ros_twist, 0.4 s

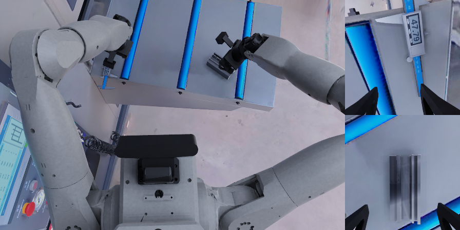R 579 -275 100, 25 29 -92, 76 -65 0, 81. L 632 175 75, 7 20 -98, 34 92 21, 50. Camera 14 -23 1170, 30 -2 -95, -3 -100 1

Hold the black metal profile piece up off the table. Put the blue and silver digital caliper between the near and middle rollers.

right_twist: {linear: {x: 0.018, y: 0.005, z: -0.057}, angular: {x: 0.00, y: 0.00, z: 0.01}}
right_gripper: {position: 0.081}
left_twist: {linear: {x: -0.013, y: 0.085, z: -0.048}, angular: {x: -0.15, y: 0.11, z: 0.30}}
left_gripper: {position: 0.052}
